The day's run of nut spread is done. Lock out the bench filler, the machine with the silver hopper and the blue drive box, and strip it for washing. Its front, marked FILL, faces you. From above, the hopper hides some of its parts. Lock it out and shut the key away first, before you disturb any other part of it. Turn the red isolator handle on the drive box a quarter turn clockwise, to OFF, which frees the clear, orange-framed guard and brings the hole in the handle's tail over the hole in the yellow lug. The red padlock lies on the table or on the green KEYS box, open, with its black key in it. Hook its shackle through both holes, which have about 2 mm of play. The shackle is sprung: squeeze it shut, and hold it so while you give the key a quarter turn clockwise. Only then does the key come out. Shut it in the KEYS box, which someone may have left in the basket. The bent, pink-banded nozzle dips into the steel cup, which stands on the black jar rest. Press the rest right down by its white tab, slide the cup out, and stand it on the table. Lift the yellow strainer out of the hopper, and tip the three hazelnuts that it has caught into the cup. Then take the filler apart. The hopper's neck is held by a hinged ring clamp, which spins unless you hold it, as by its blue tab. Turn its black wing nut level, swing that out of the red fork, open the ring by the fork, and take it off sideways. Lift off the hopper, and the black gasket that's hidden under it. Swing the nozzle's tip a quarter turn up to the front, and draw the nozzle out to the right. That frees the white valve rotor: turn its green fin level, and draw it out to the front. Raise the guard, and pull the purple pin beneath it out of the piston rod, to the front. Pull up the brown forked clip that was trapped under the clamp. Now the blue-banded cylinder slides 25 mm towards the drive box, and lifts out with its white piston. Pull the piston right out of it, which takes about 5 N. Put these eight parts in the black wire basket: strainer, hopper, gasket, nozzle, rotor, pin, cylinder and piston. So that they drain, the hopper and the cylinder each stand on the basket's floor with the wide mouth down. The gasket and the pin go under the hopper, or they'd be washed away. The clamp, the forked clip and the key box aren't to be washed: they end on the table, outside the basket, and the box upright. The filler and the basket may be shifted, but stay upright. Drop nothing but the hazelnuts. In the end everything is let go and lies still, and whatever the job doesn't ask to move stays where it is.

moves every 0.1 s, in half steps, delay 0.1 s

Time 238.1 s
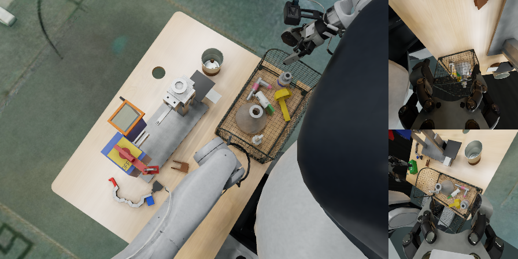C578 R566715353433571479514540590090e640599349 L524736275512599510438500578089e473647208

hold
hold
hold
hold
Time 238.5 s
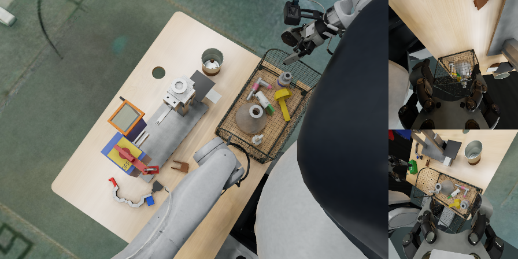C578 R566715353433571479514540590090e640599349 L524736275512599510438500578089e473647208

hold
hold
hold
hold
